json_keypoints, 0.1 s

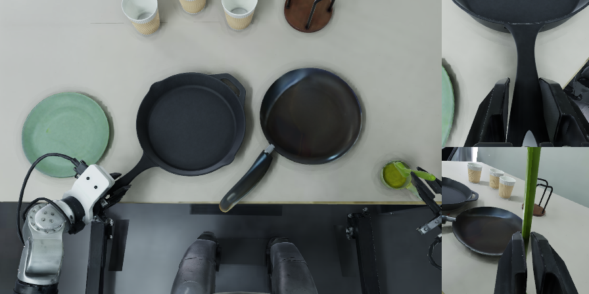R 247 -291 161, 83 55 -8, 56 -80 22, 6. L 248 219 65, 50 -52 -70, -72 -69 0, 25. Camera 149 8 865, 20 3 -98, 0 -100 -3
{"right": {"points": [147.6, -357.1, 170.9, 240.1, -280.6, 158.1, 254.3, -301.1, 163.8]}, "left": {"points": [187.8, 280.9, 148.6, 231.4, 203.4, 65.1, 263.8, 234.4, 65.2]}}

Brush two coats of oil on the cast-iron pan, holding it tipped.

{"right": {"points": [142.5, -367.5, 174.4, 237.6, -294.9, 160.9, 248.5, -311.1, 165.3]}, "left": {"points": [187.8, 280.8, 148.9, 240.3, 211.9, 65.3, 254.8, 225.8, 65.3]}}
